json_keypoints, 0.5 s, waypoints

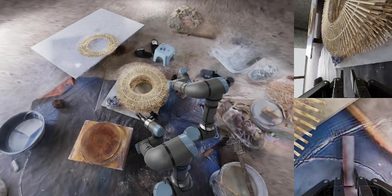R 320 -686 19, 0 0 -100, -32 -95 0, 22. L 464 -141 174, 84 -25 -49, -51 -6 -86, 18. Camera 73 271 1284, 31 -46 -83, -83 -55 -1
{"right": {"points": [319.3, -685.6, 138.8, 326.3, -665.7, 18.8, 312.7, -705.9, 18.8]}, "left": {"points": [363.3, -112.0, 232.4, 454.1, -142.5, 157.6, 473.8, -140.2, 190.6]}}

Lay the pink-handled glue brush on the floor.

{"right": {"points": [319.5, -685.8, 137.0, 329.9, -652.4, 17.1, 308.1, -718.2, 16.8]}, "left": {"points": [363.4, -111.4, 233.8, 453.7, -142.2, 158.5, 473.9, -139.8, 191.8]}}
